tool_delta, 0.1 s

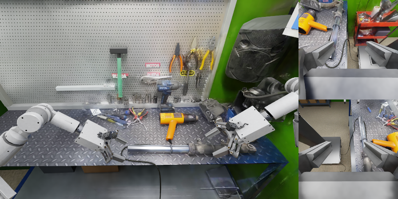R 240 463 359, -67 74 1, 1 -1 100, 74. L -108 538 389, 76 65 1, 1 0 -100, 74. Base. Camera 681, 0 56 83, 100 0 0

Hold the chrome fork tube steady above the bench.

R500500500500500500500 B510499500
